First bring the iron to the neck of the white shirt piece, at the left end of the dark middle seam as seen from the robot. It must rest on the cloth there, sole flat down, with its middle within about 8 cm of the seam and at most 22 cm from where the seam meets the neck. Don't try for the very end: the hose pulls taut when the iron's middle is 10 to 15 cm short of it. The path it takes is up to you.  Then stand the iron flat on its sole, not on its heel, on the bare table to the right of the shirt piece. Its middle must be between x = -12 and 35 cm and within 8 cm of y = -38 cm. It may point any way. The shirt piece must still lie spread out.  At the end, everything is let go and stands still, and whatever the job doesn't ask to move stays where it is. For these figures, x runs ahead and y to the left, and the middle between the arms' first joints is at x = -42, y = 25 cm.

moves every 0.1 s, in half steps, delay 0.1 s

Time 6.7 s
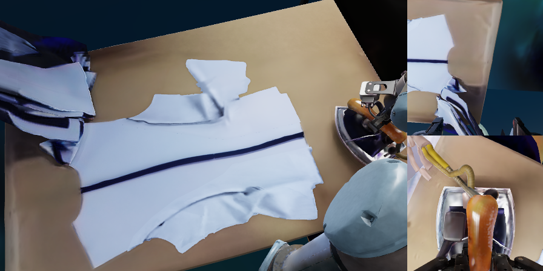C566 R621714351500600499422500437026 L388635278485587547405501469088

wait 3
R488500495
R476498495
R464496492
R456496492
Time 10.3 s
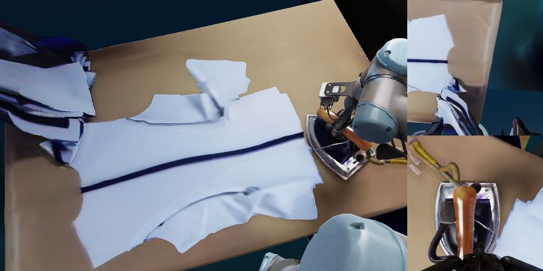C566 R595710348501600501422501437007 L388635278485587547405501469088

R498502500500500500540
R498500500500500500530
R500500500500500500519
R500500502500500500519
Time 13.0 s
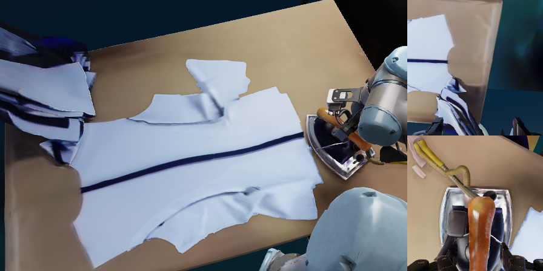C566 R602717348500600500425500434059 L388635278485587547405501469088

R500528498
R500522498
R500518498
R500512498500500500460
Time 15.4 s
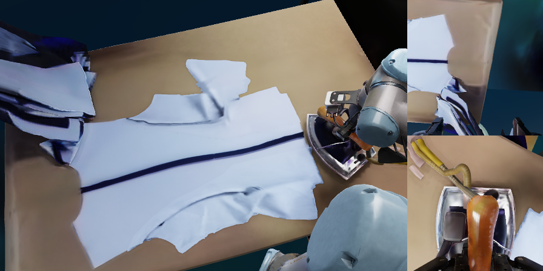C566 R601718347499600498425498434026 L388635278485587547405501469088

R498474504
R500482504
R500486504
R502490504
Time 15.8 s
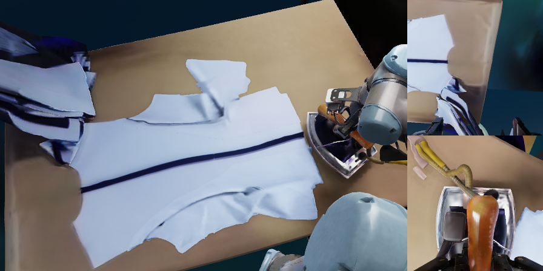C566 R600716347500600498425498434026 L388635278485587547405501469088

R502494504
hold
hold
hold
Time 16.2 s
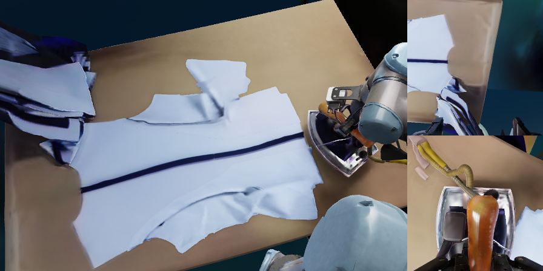C566 R600714348500600499425499434026 L388635278485587547405501469088

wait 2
R488500497
R476498495
R464496494
R456494492
R452494490
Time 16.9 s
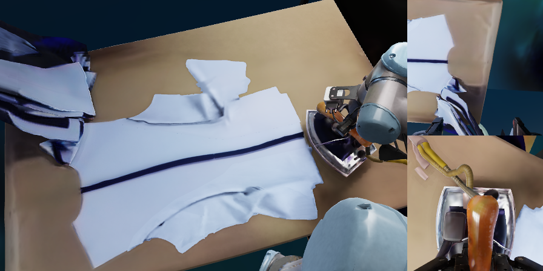C566 R598714348500600499425500434026 L388635278485587547405501469088

R450494490
R450494490
R452494490
R452494490
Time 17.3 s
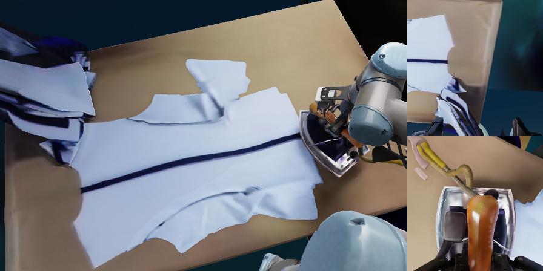C566 R593713347500600499425500434026 L388635278485587547405501469088

R452496490
R450496490
R450498490
R448498490
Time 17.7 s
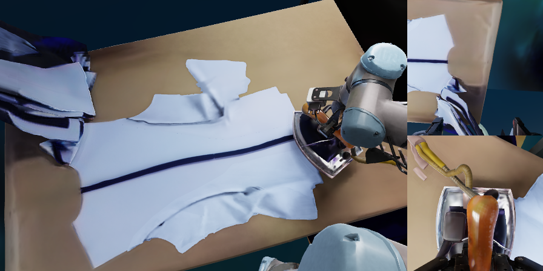C566 R587712346500600499425500434026 L388635278485587547405501469088

R448498490
R448498490
R452498492
R452498492
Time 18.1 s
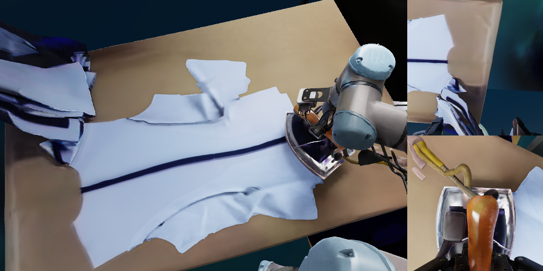C566 R581712345500600499425500434026 L388635278485587547405501469088

R452498490
R452500490
R450500490
R450500490
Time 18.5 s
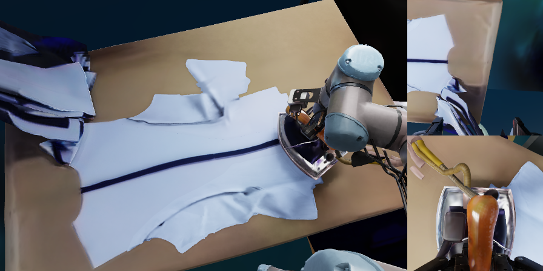C566 R576712345500600499425500434026 L388635278485587547405501469088

R448500490
R448500490
R452500490
R454500490
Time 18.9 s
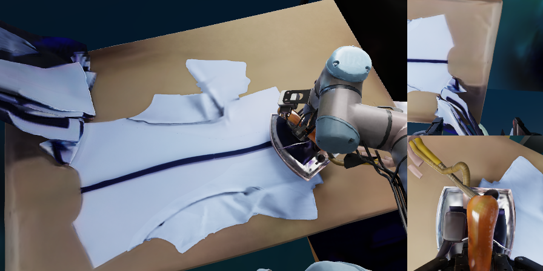C566 R570712344500600499425500434026 L388635278485587547405501469088

R454502490
R452502490
R450502490
R448500490
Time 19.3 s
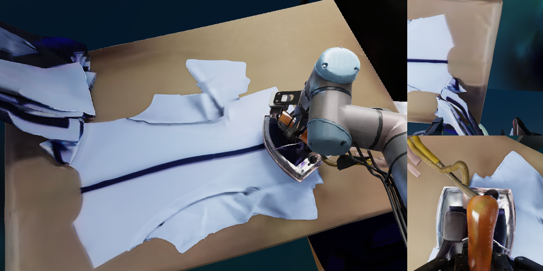C566 R565712343500600499425500434026 L388635278485587547405501469088

R448500490
R448500490
R454500490
R454500490
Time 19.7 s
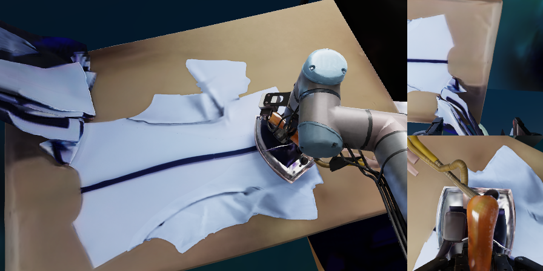C566 R559712342500600499425500434026 L388635278485587547405501469088

R454500492
R452500492
R450500492
R450500492
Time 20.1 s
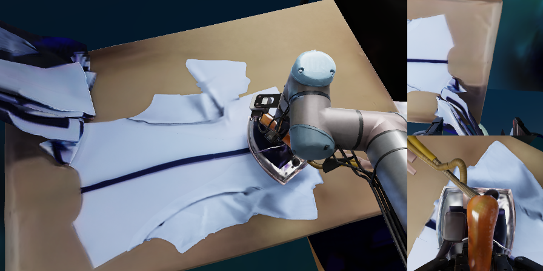C566 R553712341500600499425500434026 L388635278485587547405501469088

R450502492
R450502492
R454502492
R454502492
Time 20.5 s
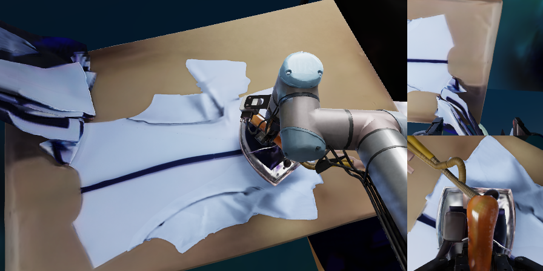C566 R547712341500600499425500434026 L388635278485587547405501469088

R454500492
R452500492
R450500492
R450502492
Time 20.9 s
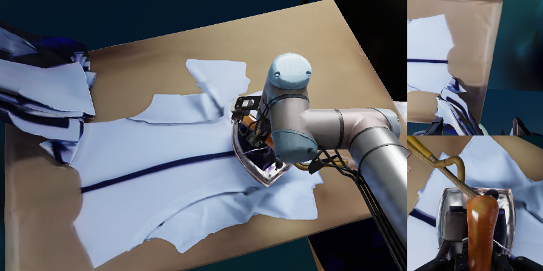C566 R542711340500600499425500434026 L388635278485587547405501469088

R450502492
R450502492
R454502492
R454502492
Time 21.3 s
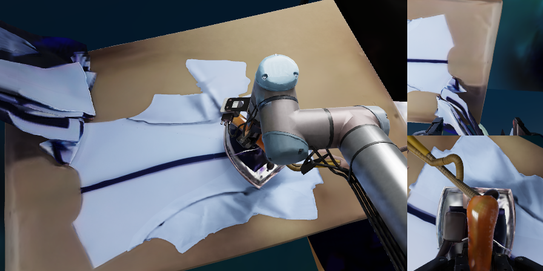C566 R537712339500600499425500434026 L388635278485587547405501469088

R454500492
R452500492
R450500492
R450502492
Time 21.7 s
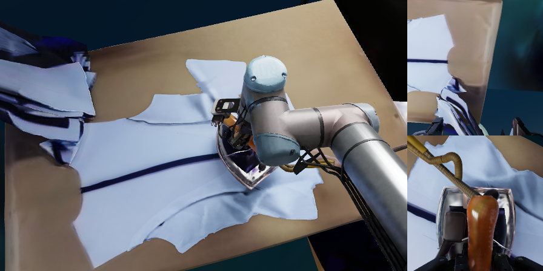C566 R530711338500600499425500434026 L388635278485587547405501469088

R450502492
R450502492
R454502492
R454502492
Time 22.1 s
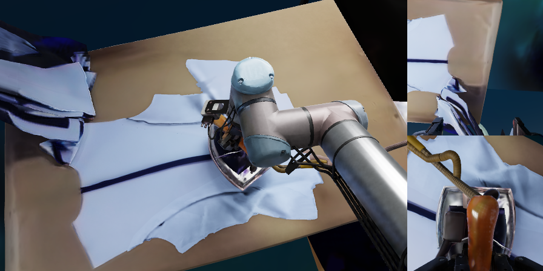C566 R525711337500600499425500434026 L388635278485587547405501469088

R452502492
R452500492
R450500492
R450500490
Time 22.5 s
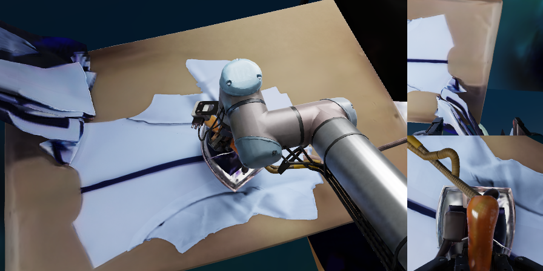C566 R519712337500600499425500434026 L388635278485587547405501469088

R450502490
R450502490
R454502492
R454502492
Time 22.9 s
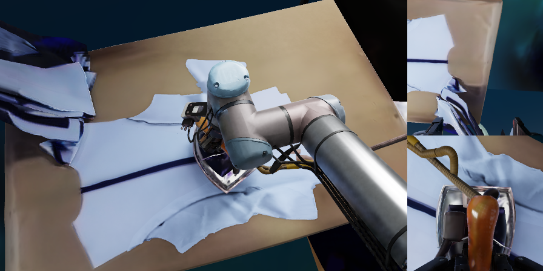C566 R513711336500600499425500434026 L388635278485587547405501469088

R454502492
R452502492
R452502492
R450500492
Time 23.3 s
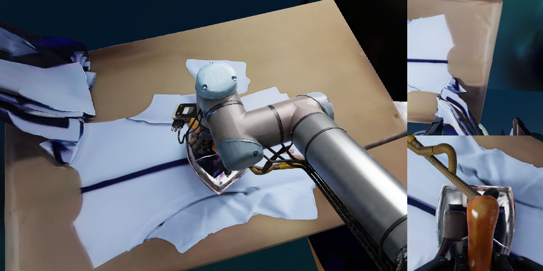C566 R508712335500600499425500434026 L388635278485587547405501469088

R450500492
R450500490
R454502492
R454502490
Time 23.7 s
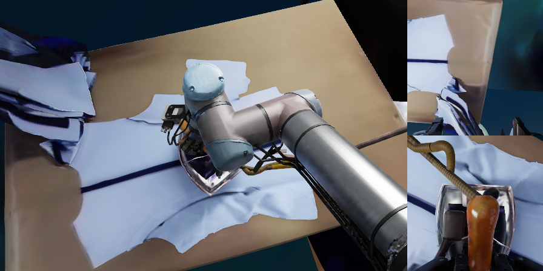C566 R502711334500600499425500434026 L388635278485587547405501469088

R454502492
R452502492
R450502492
R450502492
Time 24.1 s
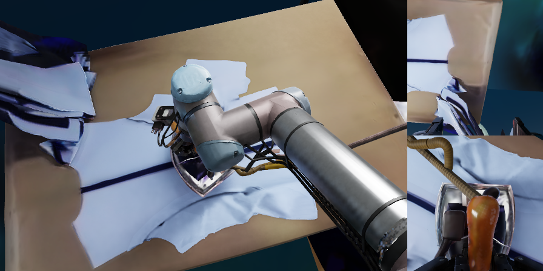C566 R496711333500600499425500434026 L388635278485587547405501469088

R450502490
R450500490
R454500490
R454500492
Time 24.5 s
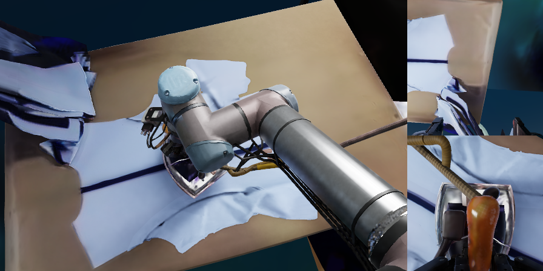C566 R491711333500600499425500434026 L388635278485587547405501469088

R454502492
R452502492
R452502492
R450502490
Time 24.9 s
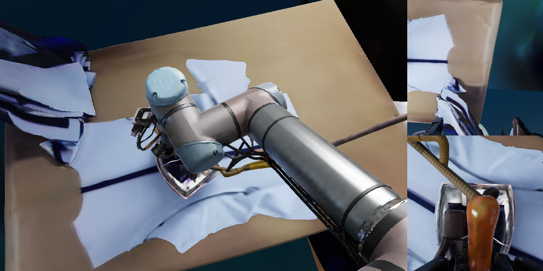C566 R486711332500600499425500434026 L388635278485587547405501469088

R450502490
R450502490
R454502492
R454502492
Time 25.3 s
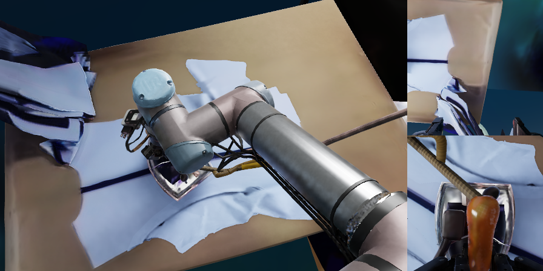C566 R479711331500600499425500434026 L388635278485587547405501469088

R454504492
R454506492
R452508492
R452508490
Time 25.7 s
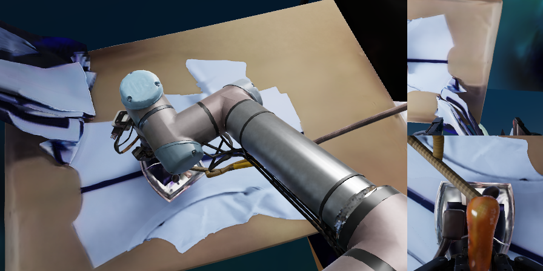C566 R474712330500600499425500434026 L388635278485587547405501469088

R452510490
R450510490
R454508492
R456512492
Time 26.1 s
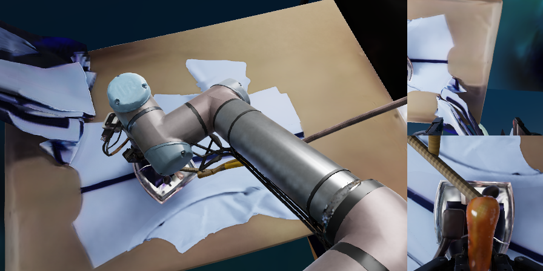C566 R468713329500600499425500434026 L388635278485587547405501469088

R460514492
R464516492
R468518492
R470516495
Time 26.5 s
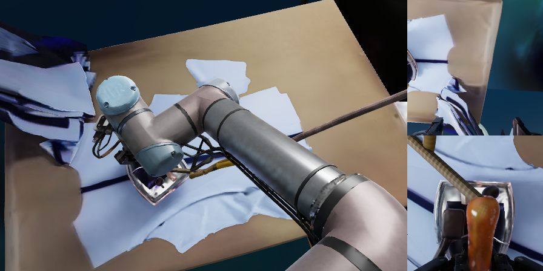C566 R463714329500600499425500434026 L388635278485587547405501469088

R476514495
R480516497
R484516497
R488518497
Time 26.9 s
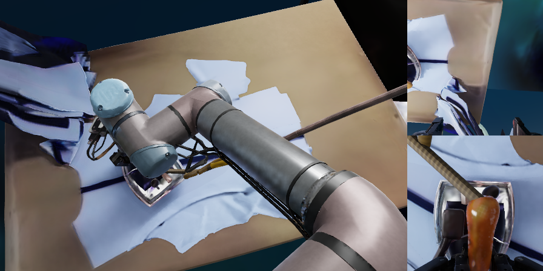C566 R460716328500600499425500434026 L388635278485587547405501469088

R490518498
R492518498
R492516498
R494516496
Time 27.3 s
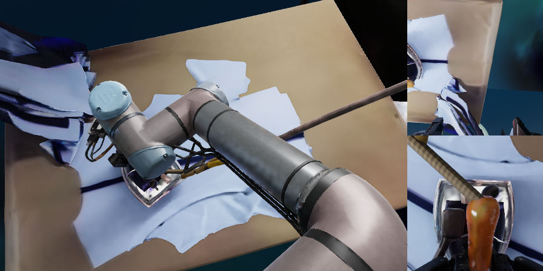C566 R459717328500600499425500434026 L388635278485587547405501469088

R496516496
R498516496
R500516496
R500516496
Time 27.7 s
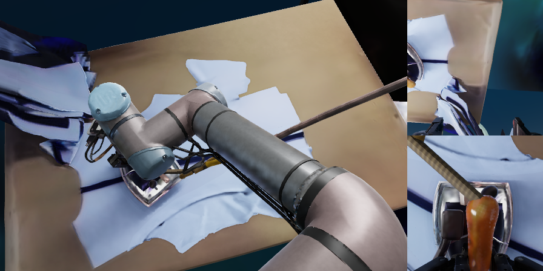C566 R458719328500600500425500434026 L388635278485587547405501469088

R500514496
R500514496
R500514496
R500514494
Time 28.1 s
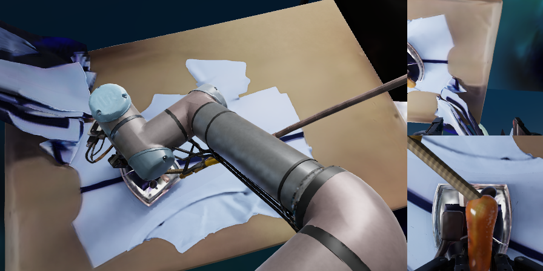C566 R458720328500600500425500434026 L388635278485587547405501469088

R500516494
R502516494
R502516494
R502516494
